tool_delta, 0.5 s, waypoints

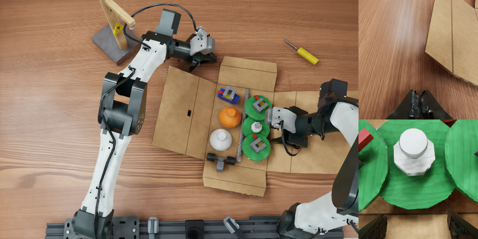R 237 867 251, -55 83 10, 16 -1 99, 57. L 66 870 495, 88 47 -2, -3 1 -100, 0. Camera 890, -4 95 32, 100 5 0

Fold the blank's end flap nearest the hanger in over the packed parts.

R495499512500500504499 L504502496499503499500
